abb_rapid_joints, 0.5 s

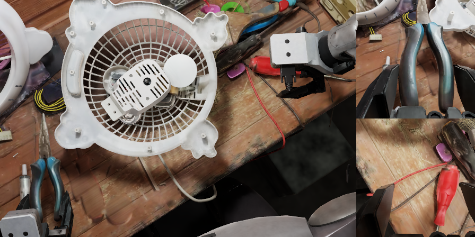R joints -17 -73 23 4 21 16 59, 238 -242 99, 17 42 -89, 94 -35 2, 68. L joints 33 25 12 -37 -19 25 -23, 196 186 100, 81 -30 -51, -34 -94 2, 55. Camera 87 9 782, 21 -9 -97, -39 -92 0
T_ROB_R: MoveAbsJ [-16.9,-72.8,22.8,3.8,20.7,16.3,59.1], vmax, fine, tool0;
T_ROB_R: g_MoveTo 67.6;
T_ROB_L: MoveAbsJ [33.1,25.4,11.9,-36.8,-18.8,24.7,-23.0], vmax, fine, tool0;
T_ROB_L: g_MoveTo 55.1;

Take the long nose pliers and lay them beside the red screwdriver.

T_ROB_R: MoveAbsJ [-22.9,-77.0,22.1,-16.7,25.8,31.8,60.7], vmax, fine, tool0;
T_ROB_R: g_MoveTo 68.4;
T_ROB_L: MoveAbsJ [25.8,39.2,12.2,-42.0,-24.2,31.9,-34.9], vmax, fine, tool0;
T_ROB_L: g_MoveTo 38.4;
